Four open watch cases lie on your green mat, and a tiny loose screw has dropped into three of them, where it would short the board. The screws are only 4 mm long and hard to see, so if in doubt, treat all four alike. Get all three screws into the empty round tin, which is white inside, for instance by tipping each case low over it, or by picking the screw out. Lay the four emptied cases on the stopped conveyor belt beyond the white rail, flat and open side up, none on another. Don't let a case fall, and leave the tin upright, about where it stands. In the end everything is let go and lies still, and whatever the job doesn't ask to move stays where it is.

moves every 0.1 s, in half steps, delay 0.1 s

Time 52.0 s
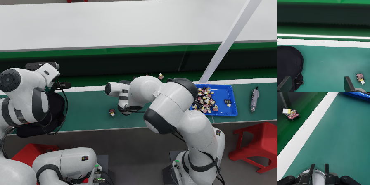C561 R512769395566569531545497411020e524637312 L400684358496588547600500509090e427639210

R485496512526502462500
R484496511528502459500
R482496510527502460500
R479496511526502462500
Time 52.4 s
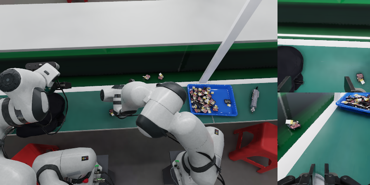C561 R512768395577553536544496410020e517643311 L400684358496588547600500509090e427639210

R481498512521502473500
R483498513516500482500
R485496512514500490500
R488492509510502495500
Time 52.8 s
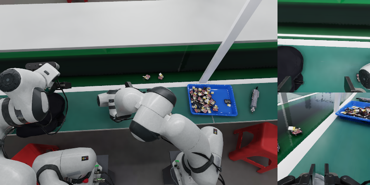C561 R511769396581544538544496410020e512649310 L400684358496588547600500509090e427639210

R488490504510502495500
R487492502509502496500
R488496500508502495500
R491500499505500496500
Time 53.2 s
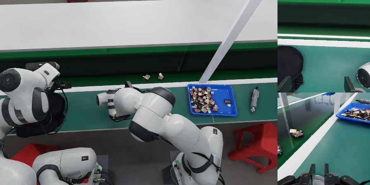C561 R511767397582542539543498410020e511650310 L400684358496588547600500509090e427639210

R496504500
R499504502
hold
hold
